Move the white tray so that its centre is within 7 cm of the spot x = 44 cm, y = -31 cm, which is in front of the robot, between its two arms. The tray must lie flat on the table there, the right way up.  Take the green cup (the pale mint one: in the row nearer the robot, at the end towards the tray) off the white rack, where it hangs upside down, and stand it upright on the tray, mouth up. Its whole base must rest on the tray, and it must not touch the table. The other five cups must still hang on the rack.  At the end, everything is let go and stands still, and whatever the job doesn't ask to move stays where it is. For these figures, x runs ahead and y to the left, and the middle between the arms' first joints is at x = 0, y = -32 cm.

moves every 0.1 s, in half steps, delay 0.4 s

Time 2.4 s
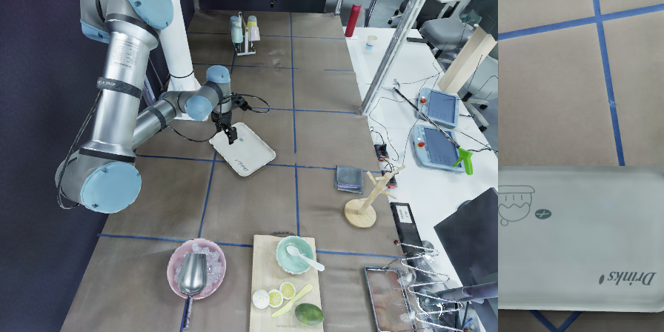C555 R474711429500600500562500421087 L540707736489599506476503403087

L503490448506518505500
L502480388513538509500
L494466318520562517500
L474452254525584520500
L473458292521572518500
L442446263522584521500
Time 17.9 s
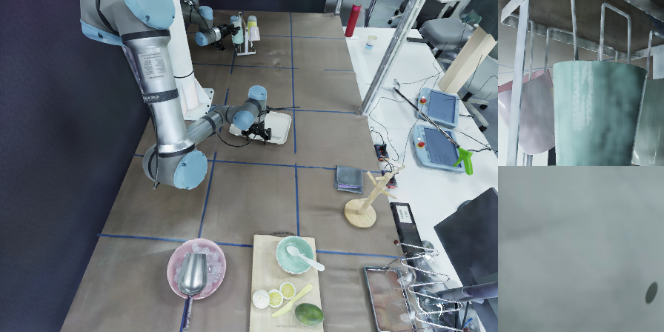C555 R508755461500600501596500474087 L479711670563515577422505563050

R518500543 L495542496502500504505
R517500545 L498546499
R513500539 L500540500
R512502541 L505538506503500502500
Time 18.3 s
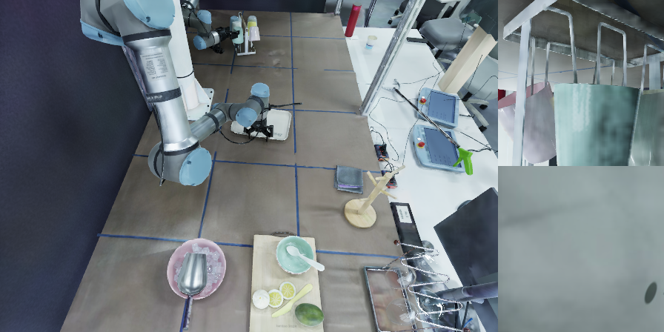C555 R511755466500600501598500479087 L477714667562515577422503563084

R511502543 L512536511
R510502544 L515538516
R510502547 L518538520502500504500
R509502541 L516532519
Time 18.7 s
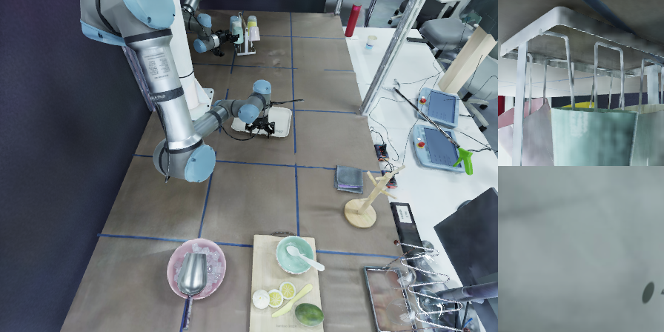C555 R513755471500600501598500480087 L476720667562515577422502563087

R508500543 L518530523
R510500544 L520528527502500504500
R509500546 L522526531
R509502549 L525526533503500502500
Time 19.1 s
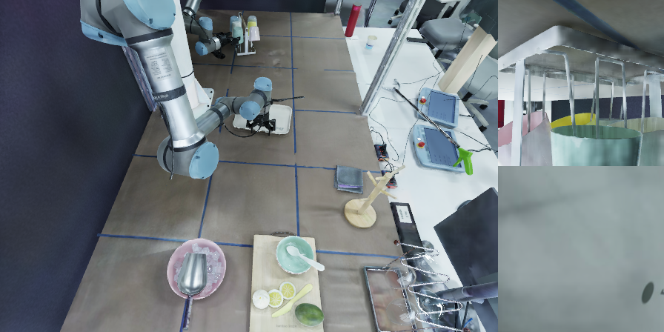C555 R514755476500600501598500481087 L478723668562515577422500563087

R508502543 L522522531
R508502543 L517516525
R510502544 L511510518
R509500546 L509506514
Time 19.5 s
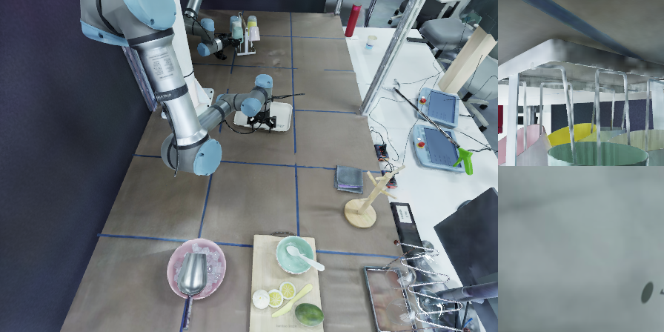C555 R515755481500600501598500481087 L480727670562515577422499563087

R510500547 L507504510
R509500541 L506502509
R509502541 L504502508502500501460
R510502544 L501500506502500501460
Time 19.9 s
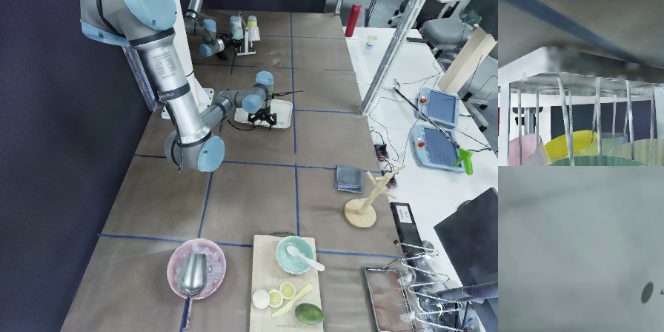C555 R516755487500600501598500481087 L482729673562515577422498563087

R510502547 L502500504502500501460
R509502549
R508500543 L500500503500500500460
R505496521 L500490503500500500460
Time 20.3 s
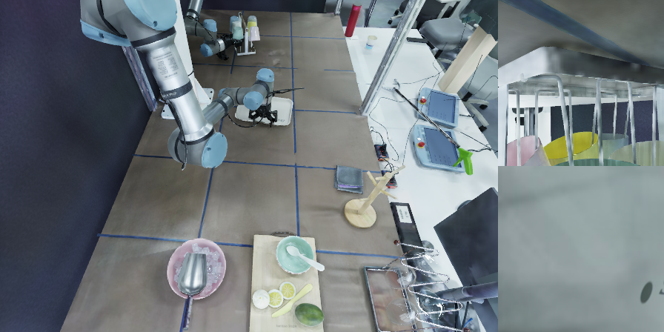C555 R517755492500600501598500481087 L483729674562515577422498563087

R500490500 L499480502500500500460
R497486480 L500470500500500500460
R495482469 L498462499
R494480461 L498460499
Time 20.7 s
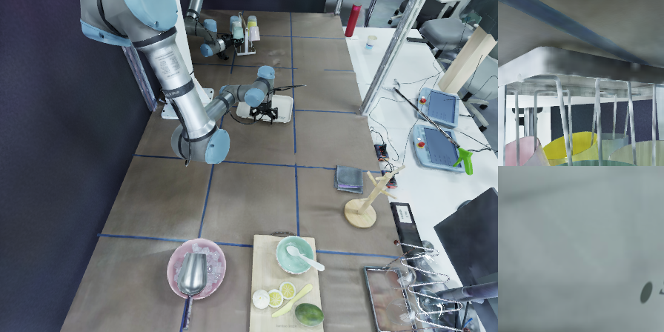C555 R518755496500600501598500481087 L483729674562515577422497563071

R496478458 L498460499
R495476456 L497458498
R495474456 L497458498
R495474456 L497456498
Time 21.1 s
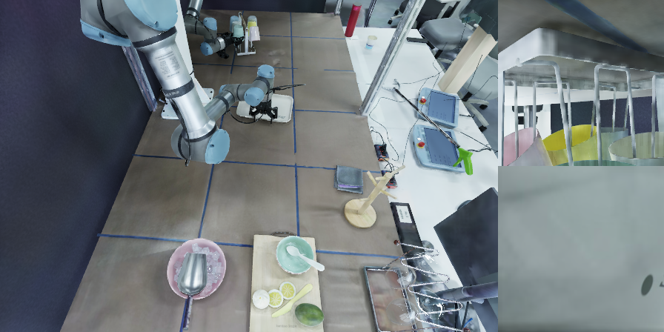C555 R518754495500600501598500481087 L483726675562514577422497563071

R495474459 L497458498
R495472459 L498458499
R497472460 L498458499
R497470460 L498458499
